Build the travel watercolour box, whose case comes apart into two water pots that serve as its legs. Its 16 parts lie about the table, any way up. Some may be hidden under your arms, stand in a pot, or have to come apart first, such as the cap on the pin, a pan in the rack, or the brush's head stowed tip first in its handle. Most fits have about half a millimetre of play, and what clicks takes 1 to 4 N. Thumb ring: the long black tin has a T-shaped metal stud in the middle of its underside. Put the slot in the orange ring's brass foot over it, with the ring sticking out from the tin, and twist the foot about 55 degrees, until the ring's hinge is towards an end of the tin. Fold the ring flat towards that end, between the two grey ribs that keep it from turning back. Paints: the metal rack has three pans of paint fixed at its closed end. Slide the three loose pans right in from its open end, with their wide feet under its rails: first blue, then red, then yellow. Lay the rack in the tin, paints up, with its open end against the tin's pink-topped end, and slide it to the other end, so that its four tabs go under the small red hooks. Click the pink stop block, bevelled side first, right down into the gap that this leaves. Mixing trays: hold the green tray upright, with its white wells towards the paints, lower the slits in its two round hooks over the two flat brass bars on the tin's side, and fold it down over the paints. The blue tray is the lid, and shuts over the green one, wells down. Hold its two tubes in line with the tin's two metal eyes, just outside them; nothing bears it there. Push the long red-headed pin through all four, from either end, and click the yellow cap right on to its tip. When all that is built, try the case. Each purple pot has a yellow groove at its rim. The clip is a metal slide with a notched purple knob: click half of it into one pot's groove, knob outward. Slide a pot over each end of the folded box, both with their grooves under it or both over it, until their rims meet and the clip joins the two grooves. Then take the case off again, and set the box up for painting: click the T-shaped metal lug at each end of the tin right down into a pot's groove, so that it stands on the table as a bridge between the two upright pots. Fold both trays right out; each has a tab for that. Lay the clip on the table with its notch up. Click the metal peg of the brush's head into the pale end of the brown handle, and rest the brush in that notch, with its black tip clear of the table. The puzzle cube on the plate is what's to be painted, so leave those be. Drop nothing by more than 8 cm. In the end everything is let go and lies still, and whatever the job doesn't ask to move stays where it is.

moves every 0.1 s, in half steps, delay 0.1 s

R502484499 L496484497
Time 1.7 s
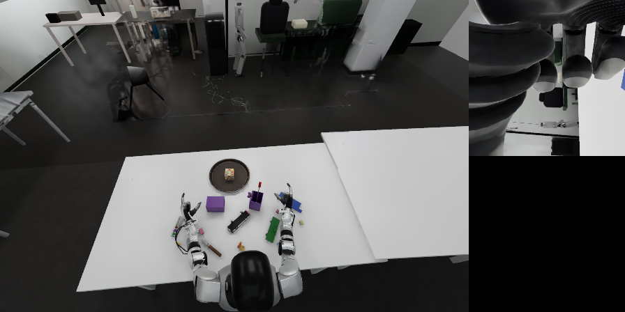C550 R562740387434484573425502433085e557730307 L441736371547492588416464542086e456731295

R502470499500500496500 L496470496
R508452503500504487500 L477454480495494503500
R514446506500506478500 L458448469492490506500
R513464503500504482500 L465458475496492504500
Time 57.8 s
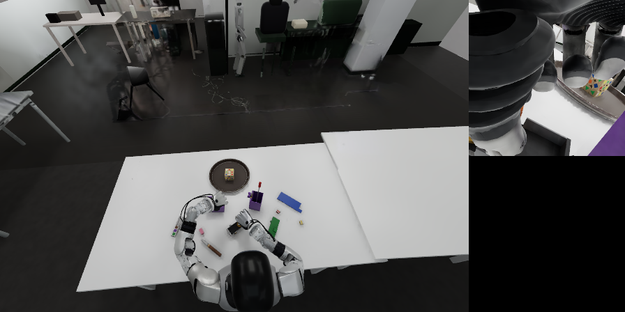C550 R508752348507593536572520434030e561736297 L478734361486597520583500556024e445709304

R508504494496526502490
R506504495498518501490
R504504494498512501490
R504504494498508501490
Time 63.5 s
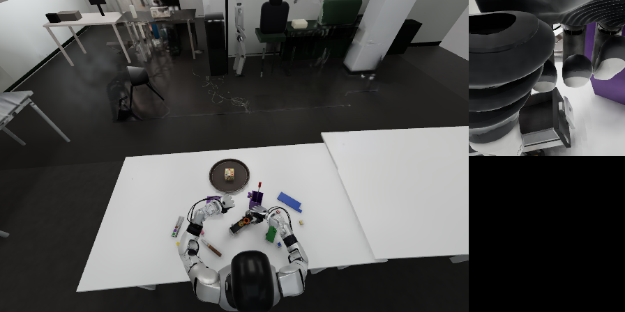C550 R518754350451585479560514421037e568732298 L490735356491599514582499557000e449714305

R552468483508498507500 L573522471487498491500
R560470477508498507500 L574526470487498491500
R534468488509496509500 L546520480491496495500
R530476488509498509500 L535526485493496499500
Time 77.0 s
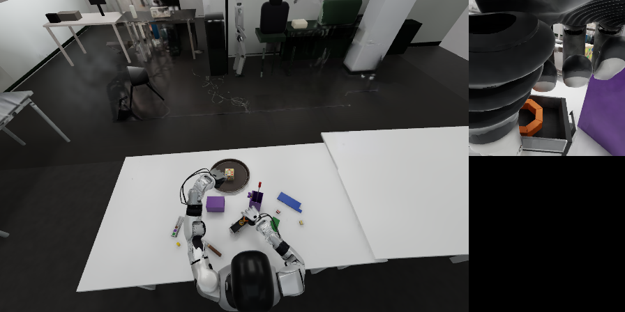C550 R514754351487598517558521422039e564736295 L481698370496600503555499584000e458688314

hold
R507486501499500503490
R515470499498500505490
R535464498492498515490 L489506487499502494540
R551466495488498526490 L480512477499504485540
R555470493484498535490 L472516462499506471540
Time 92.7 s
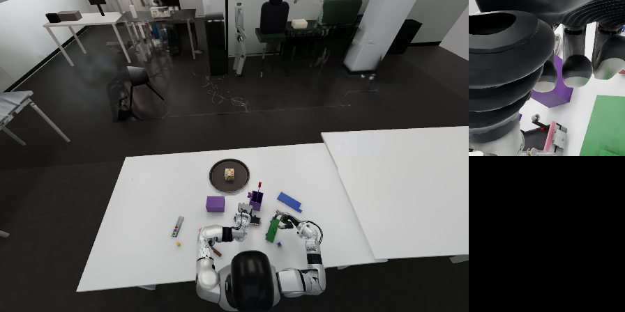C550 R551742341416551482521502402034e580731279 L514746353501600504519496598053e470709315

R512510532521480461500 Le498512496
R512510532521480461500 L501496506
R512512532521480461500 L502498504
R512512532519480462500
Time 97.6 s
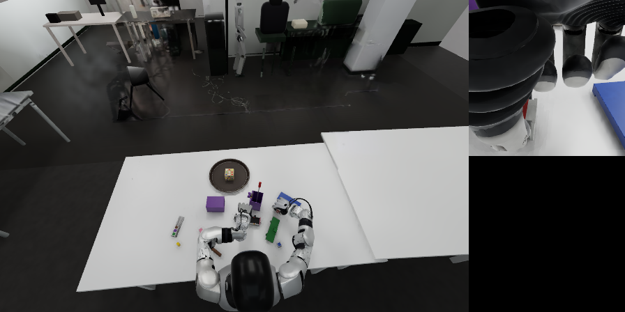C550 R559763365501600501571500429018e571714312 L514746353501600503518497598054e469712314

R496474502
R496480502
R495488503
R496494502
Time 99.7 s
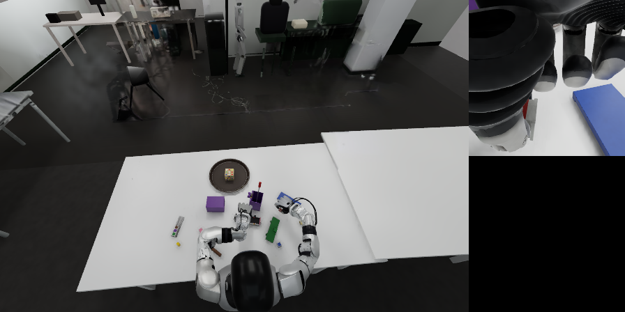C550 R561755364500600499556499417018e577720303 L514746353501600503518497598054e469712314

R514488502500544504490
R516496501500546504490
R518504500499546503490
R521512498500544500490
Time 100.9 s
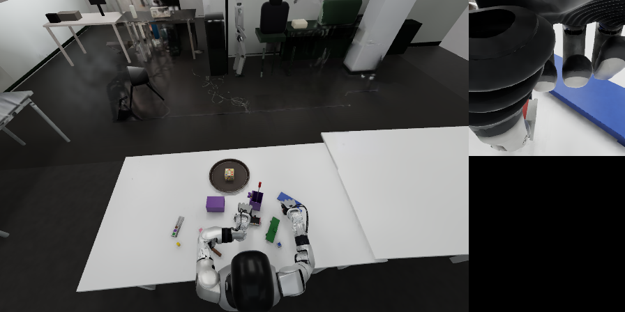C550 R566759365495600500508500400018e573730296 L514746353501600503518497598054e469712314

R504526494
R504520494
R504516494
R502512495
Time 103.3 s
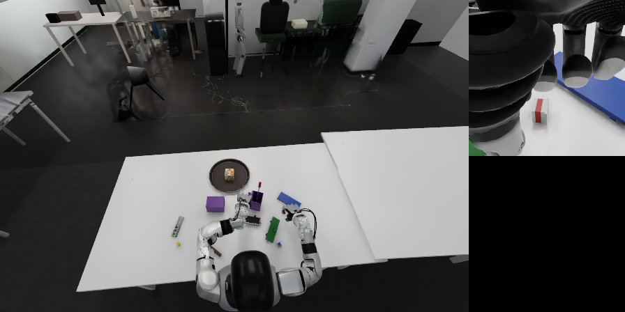C550 R566752353486599494516496401032e579729287 L513737363501600504519496598054e470706316

R489480432498484528500 L499496503
R487486433501484529500
R485494429501484529500
R485498429499486530500
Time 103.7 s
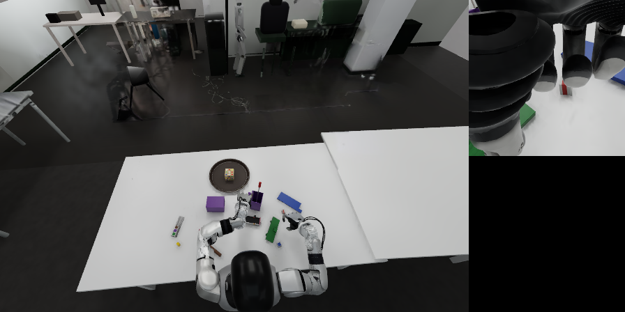C550 R564751340471595489525496403032e581730277 L513736363501600503519496598054e470706316

R481502440502488526500
R481506449502490521500
R483510457502492517500
R486508467500494513500
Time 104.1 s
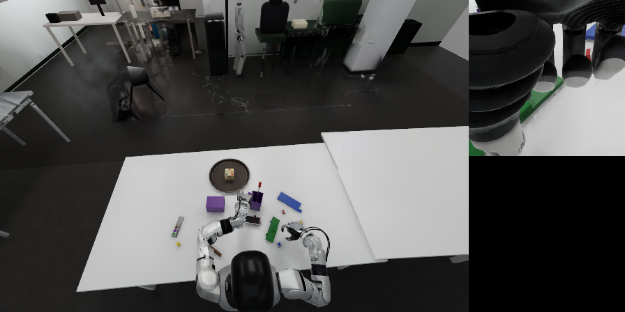C550 R561753329459590485532499405032e581730267 L513736363501600503519497598054e470705316

R489506474501494511500
R492508479500496509500
R494510483499498507500
R494512487498500505500
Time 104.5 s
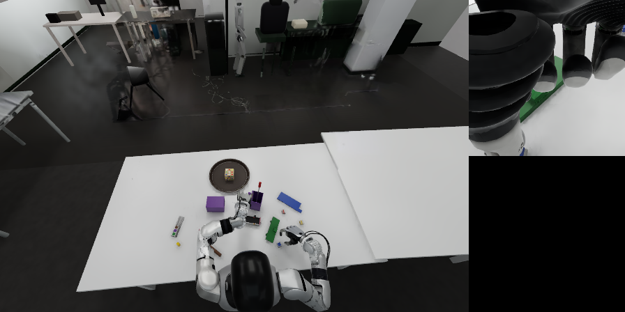C550 R559755325456588484536501407032e580731264 L513736363501600503519497598054e470705316

R494512487
R493516486
R495516485497500504500
R496510488
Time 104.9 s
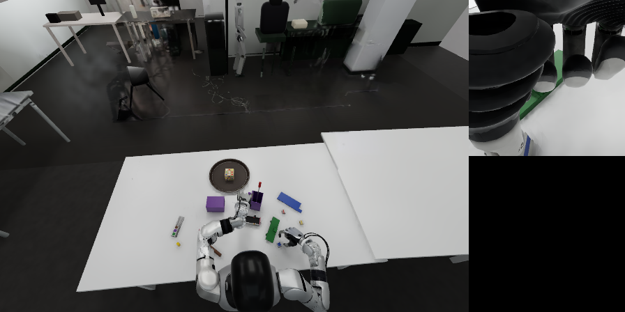C550 R557757323454587484536502407032e579731263 L513736363501600503519497598054e470705316

R498508492
R501506493
R502504495
R502504495
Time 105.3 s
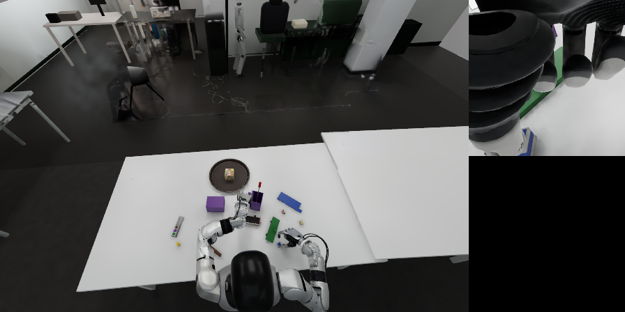C550 R557757323453587484536502407032e578732262 L513736363501600503519497598054e470705316

R502504495
R502502495
hold
hold
hold
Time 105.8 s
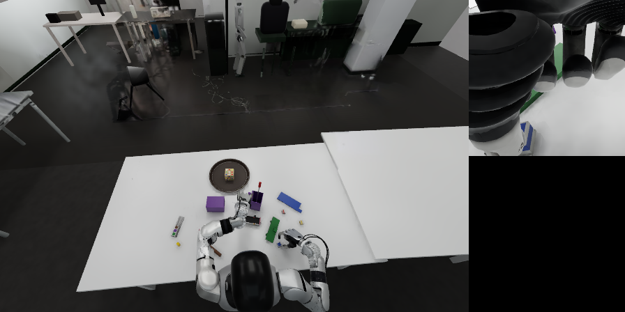C550 R557758322453587483536501407032e578731262 L513736363501600503519497598054e470705316

hold
R495510498
R487522495
R489520496
R490522494
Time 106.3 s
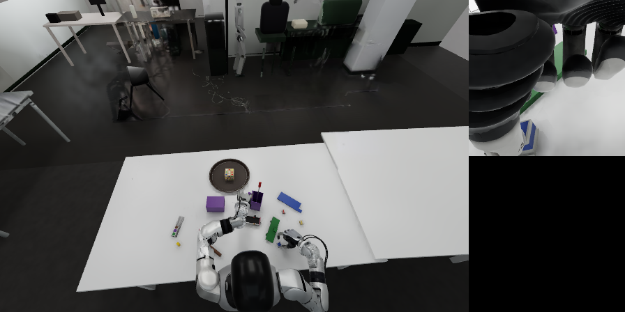C550 R556759322452586484535502407032e577732261 L513736363501600503519497598054e470705316

R491522495
R491522495
R496514496
R496506497
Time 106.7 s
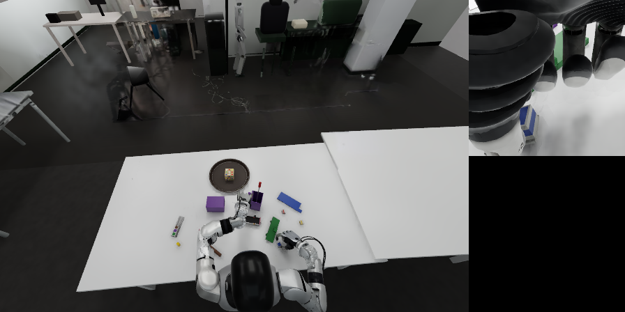C550 R555762321453587484535502407032e576733261 L513736363501600503519497598054e470705316

R499504498499500498466
R499504498499500498466
R497504499500500500485
R497502499500500500485
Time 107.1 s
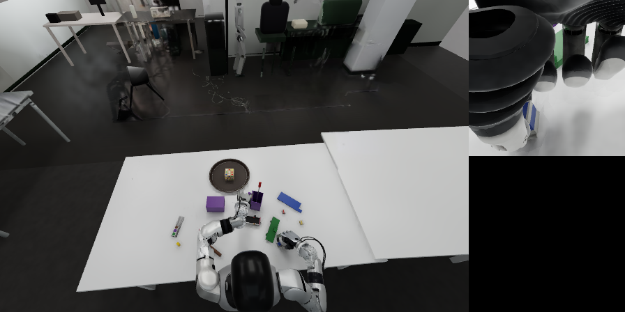C550 R555763321453587484535502406018e576733261 L513736363501600503519497598054e470705316

R497502499499500498485
R499496498
R499488498
R499480498
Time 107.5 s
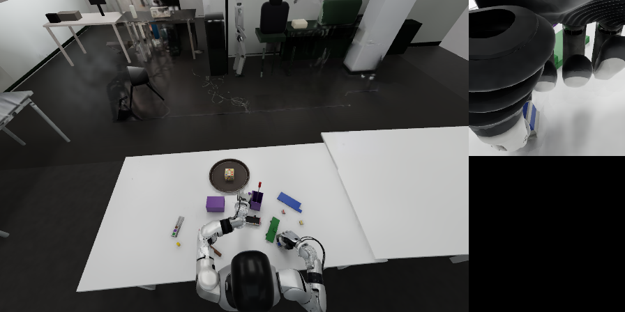C550 R554762321453587483535501406018e576733261 L513736363501600503519497598054e470705316

R501474502
R502480504
R502488504
R501492502
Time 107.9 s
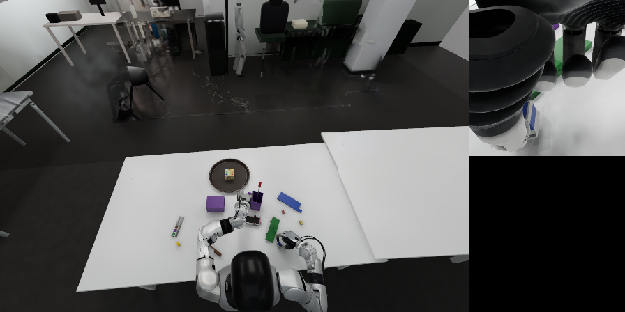C550 R554760321454587483536500407018e576733260 L513736363501600503519497598054e470705316

R501494502
R501494502
R501496502
hold
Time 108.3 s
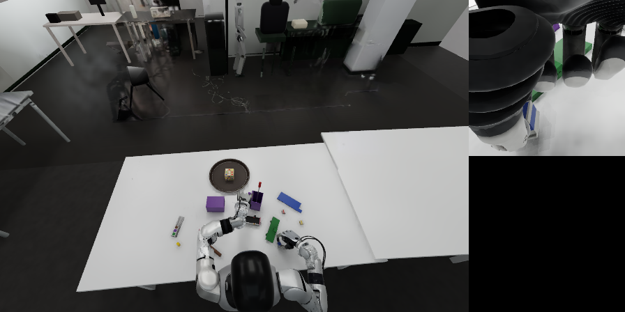C550 R554760321454587483535501406018e577733260 L513736363501600503519497598054e470705316

hold
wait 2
R484494508500496500490
R469490518499492498490
R446482527501486497490
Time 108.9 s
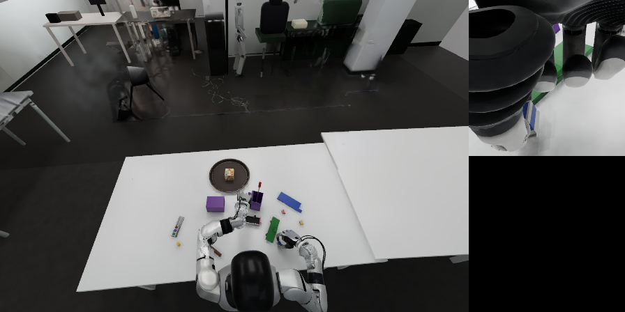C550 R553758322454587483536501407018e576733261 L513736363501600503519497598054e470705316

R435480530500484496490
R451486522498488496490
R449490523498486496490
R440492528498484496490
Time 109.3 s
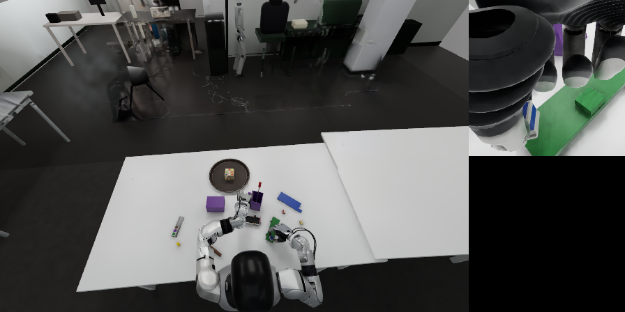C550 R544754327455587480544502410018e575735269 L513736363501600503519497598054e470705316

R441492529500484496490
R447508524499486494490
R454518520499488494490
R459522520498488496490
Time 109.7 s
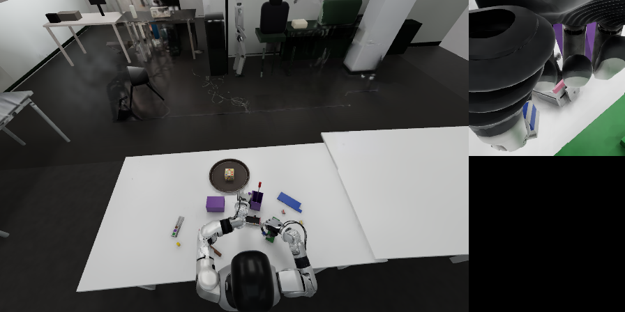C550 R534753332458588477552502414018e573737277 L513736363501600503519497598054e470705316

R473526513498492496490
R482528509
R489528505
R492516506
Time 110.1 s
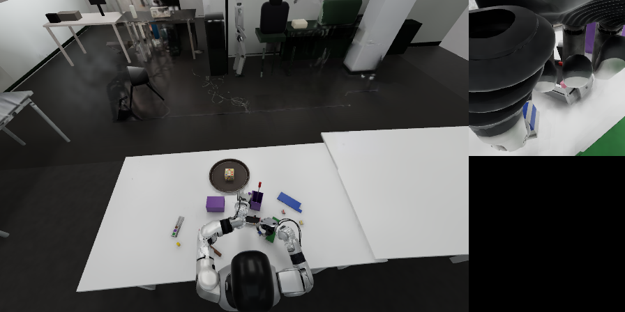C550 R530757334460588474555500416018e570738281 L513736363501600503519497598054e470705316

R494512505
R494514505
R494516505
R495516503
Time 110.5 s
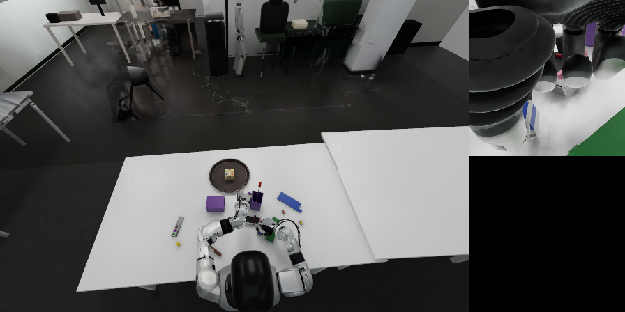C550 R530760334460588474555500416018e570738281 L513736363501600503519497598054e470705316

R495516503
R495512503
R496508502
R496504500502498499521
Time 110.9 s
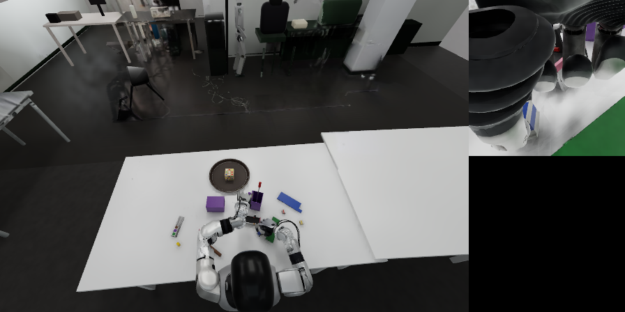C550 R529762335460588474555500416018e570738281 L513736363501600503519497598054e470705316

R496502500502498499521
R496502502502498499514
R496502502
R496502502
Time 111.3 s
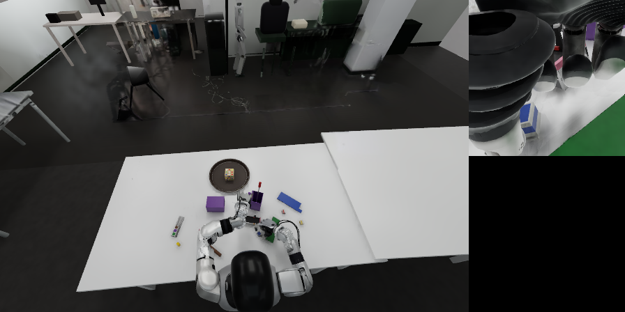C550 R529762334460588474555500416032e570738281 L513736363501600503519497598054e470705316

R496498502
hold
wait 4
R504488504
R511474508
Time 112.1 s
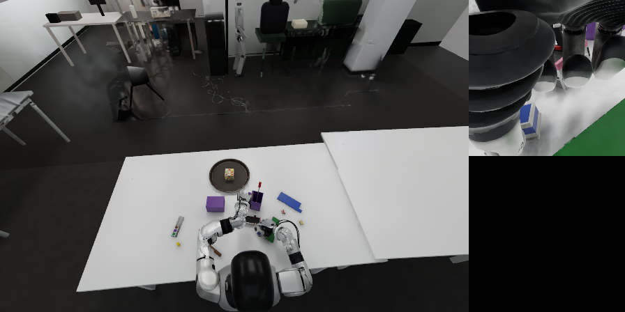C550 R529762335461588474556500417032e570738281 L513736363501600503519497598054e470705316

R516466510499500503508
R517462512499500507508
R510480506497498508505
R503496501497498508500
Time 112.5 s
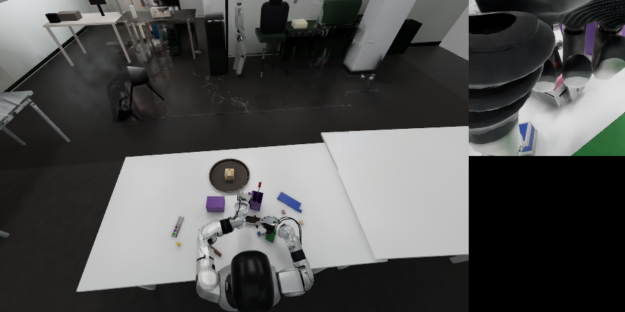C550 R531758336461588474556501417038e571737283 L513736363501600503519497598054e470705316

R499506498496498506500
hold
hold
hold
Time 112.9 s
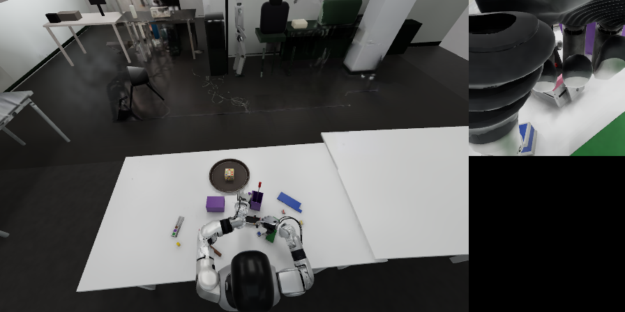C550 R531758336459587473557501418038e571737284 L513736363501600503519497598054e470705316

hold
R496510496
R494522492
R496520493
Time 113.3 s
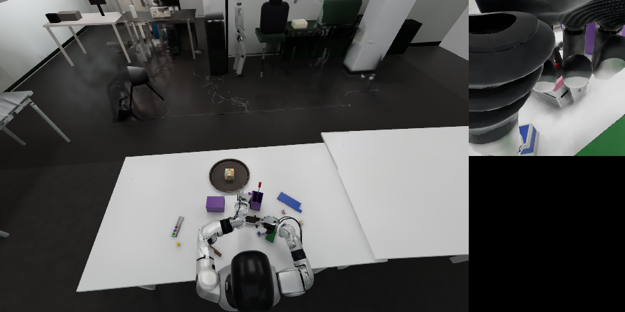C550 R530758336458586473557502418038e571737283 L513736363501600503519497598054e470705316

R496524493
R494524492
R496524491
R499516494
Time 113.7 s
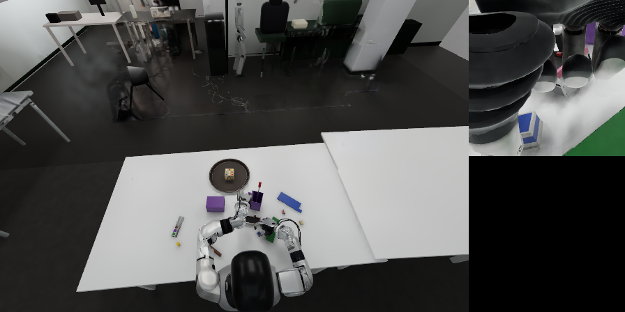C550 R529761335457586473557503418038e570738282 L513736363501600503519497598054e470705316

R503510496
R503506496498502496460
R503506496498502496460
R503506496499502498486
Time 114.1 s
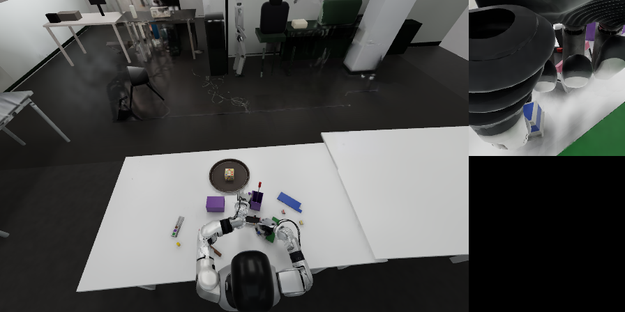C550 R529762335457586473557502418018e570738282 L513736363501600503519497598054e470705316

R503506496499500498486
R503506496499500498486
R503498496
R503490496
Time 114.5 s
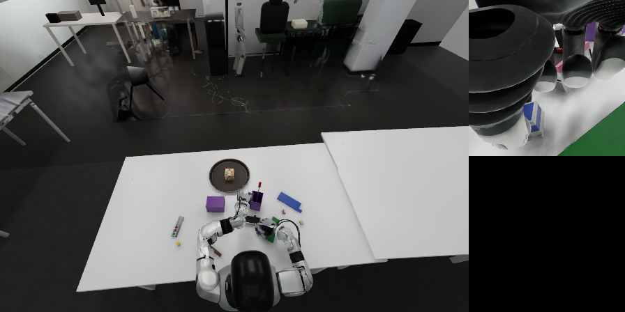C550 R529762335457586473557503418018e570738282 L513736363501600503519497598054e470705316

R504482498
R503476501
R500480504
R497486504
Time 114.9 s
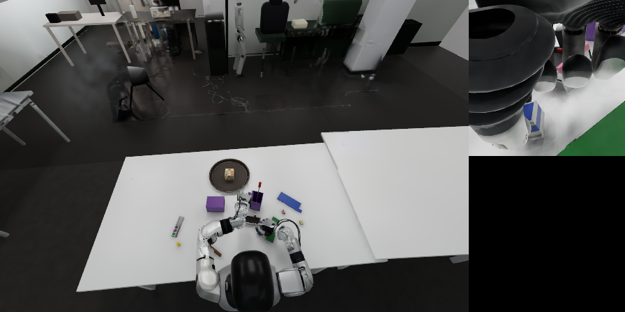C550 R529761334459587472557500418018e570738281 L513736363501600503519497598054e470705316

R499490503
R499490503
R499490503
R500492504
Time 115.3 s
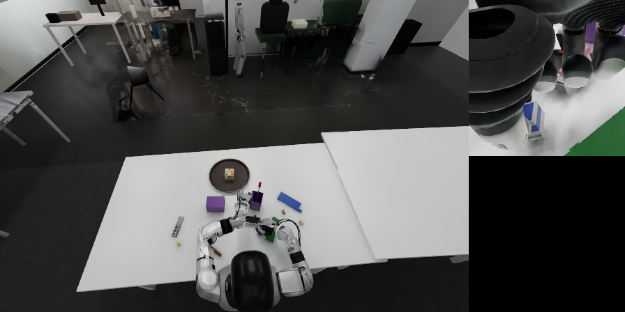C550 R529760334459587472557500418017e570738281 L513736363501600503519497598054e470705316

R499494503
R499496503
R499496503
hold
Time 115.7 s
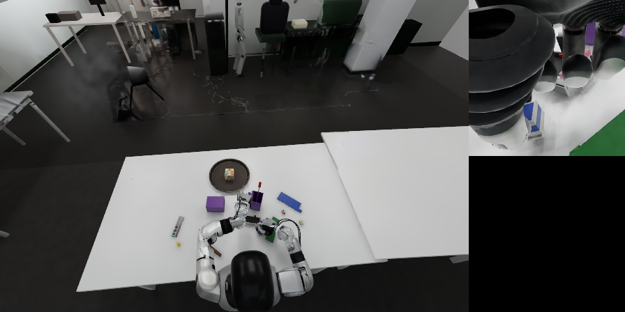C550 R529759334458587472557501418017e570738282 L513736363501600503519497598054e470705316

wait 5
R499488498497500499490
R499476498
R496490497496500497490
R496508497496500496490
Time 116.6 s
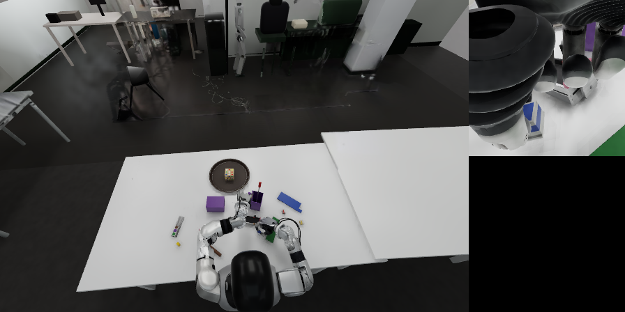C550 R529757334458586472557501418017e571738282 L513736363501600503519497598054e470705316

R496516497
R497520499
R500522500
R499522498
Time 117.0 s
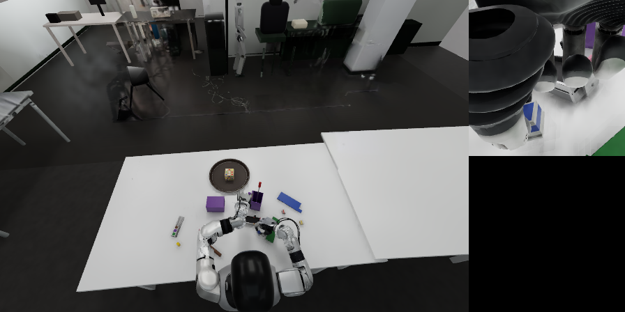C550 R528758334459586471556499417017e570738282 L513736363501600503519497598054e470705316

R499522498
R498524496
R500520496
R500514496
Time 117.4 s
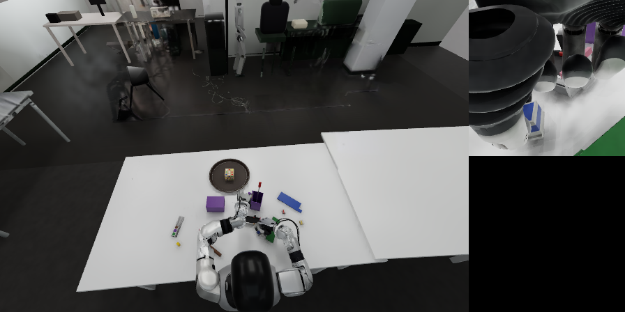C550 R528760335459586471556500417017e570738282 L513736363501600503519497598054e470705316

R500512496
R500510496498500496522
R500510496498500496522
R500508496499500498514
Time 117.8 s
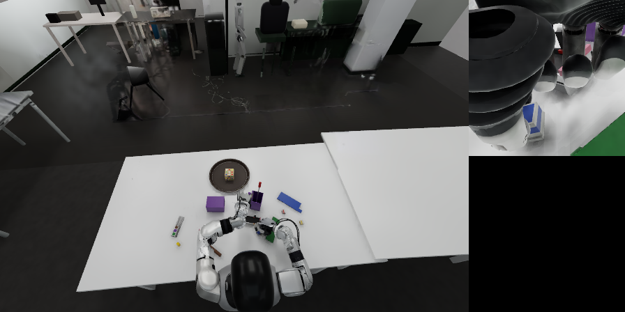C550 R528761335459587471556499417025e570738282 L513736363501600503519497598054e470705316

R500506496
R501504497
hold
hold
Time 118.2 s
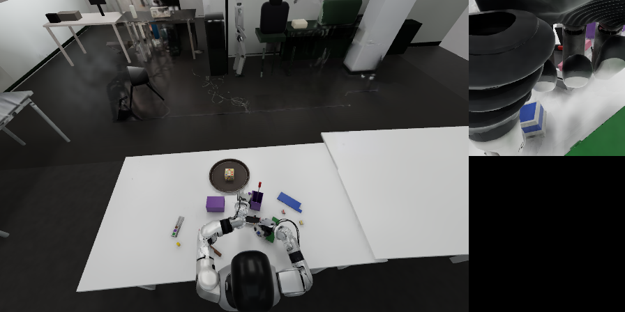C550 R528762334460587471557499418032e570738282 L513736363501600503519497598054e470705316

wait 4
R504488504
R511476508
R515466513501500502509
R514458515503500505509
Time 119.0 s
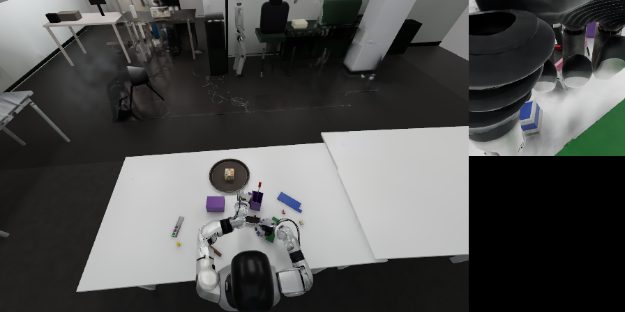C550 R530761335461587470557497418034e570738282 L513736363501600503519497598054e470705316

R508476512503500505505
R504492507505500506500
R500498504504500504500
R500496504
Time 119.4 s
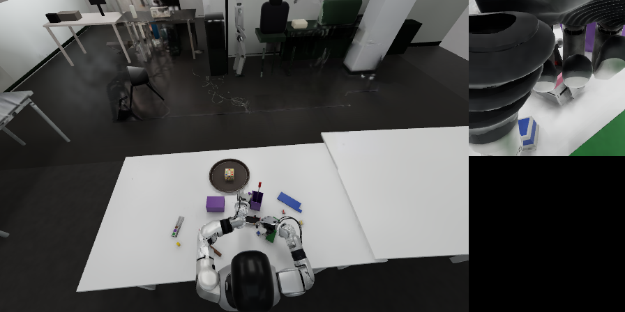C550 R531758336459587471557500418038e572737284 L513736363501600503519497598054e470705316

R499496503
R501496502
R502496504
R502496504
R501496502
R501496502
hold
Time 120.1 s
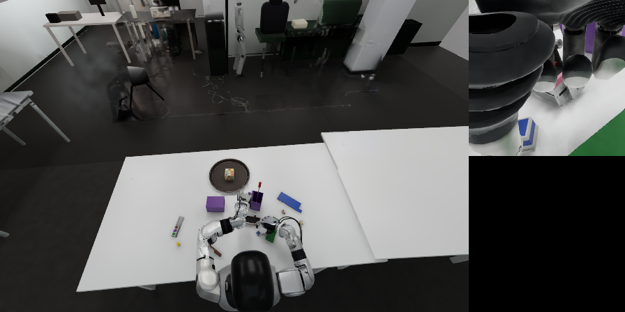C550 R531758336459587472557500418038e572737283 L513736363501600503519497598054e470705316

hold
hold
hold
R493510499
R486522498500502500500
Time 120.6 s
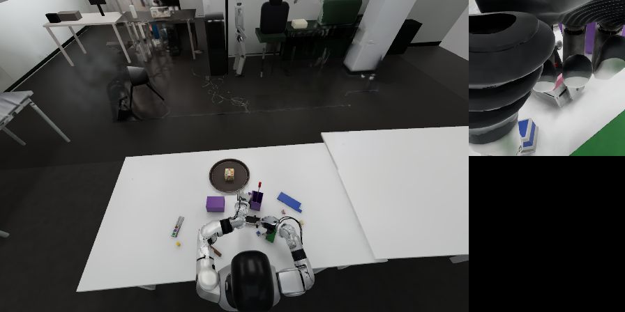C550 R531758336458587472557501418038e572737283 L513736363501600503519497598054e470705316

R489522496
R492526493
R494526492
R494526492
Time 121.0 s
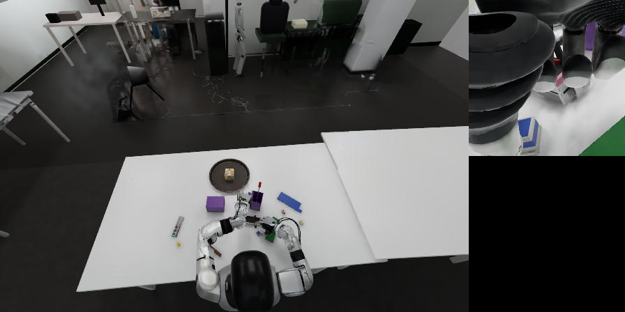C550 R529760336457586474556502417038e570738283 L513736363501600503519497598054e470705316

R496518493
R497512495
R497510495499498498460
R499510494497498499460
